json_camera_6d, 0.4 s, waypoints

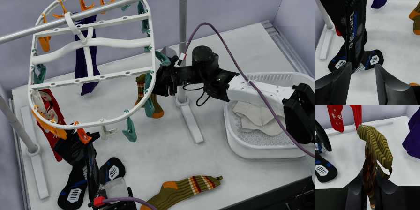R -34 -52 1056, -99 14 -3, -13 -83 55, 4. L -115 205 814, -39 -68 62, 92 -33 21, 35. Camera 1097, 0 -54 -84
{"right": {"position": [-0.034, -0.052, 1.056], "rotation": [-0.055, -0.545, -0.837, -0.131, -0.827, 0.547], "gripper": 0.004}, "left": {"position": [-0.115, 0.205, 0.814], "rotation": [-0.059, -0.655, -0.754, 0.920, -0.329, 0.214], "gripper": 0.035}}

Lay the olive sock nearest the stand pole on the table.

{"right": {"position": [-0.034, -0.051, 1.056], "rotation": [-0.056, -0.545, -0.837, -0.135, -0.826, 0.547], "gripper": 0.000}, "left": {"position": [-0.115, 0.203, 0.810], "rotation": [-0.054, -0.640, -0.767, 0.922, -0.327, 0.208], "gripper": 0.035}}
